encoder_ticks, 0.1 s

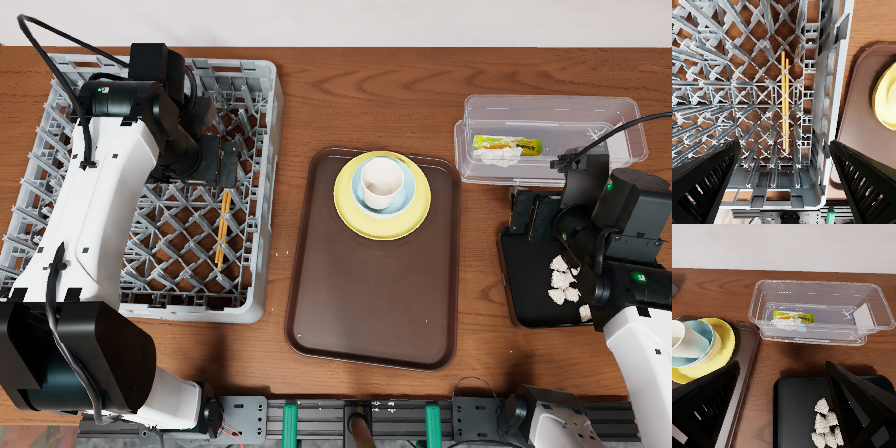R joints -7 63 42 -21 -7 -7, 330 -279 182, 75 2 -66, 3 -100 0, 90. L joints 0 100 90 -69 1 3, 366 248 177, 19 -1 -98, -4 -100 0, 90. Camera 63 34 791, 34 1 -94, 0 -100 -1
1965,2761,2529,1808,1964,1967,90,2044,3189,3071,1261,2064,2083,90

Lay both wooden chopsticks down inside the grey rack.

done
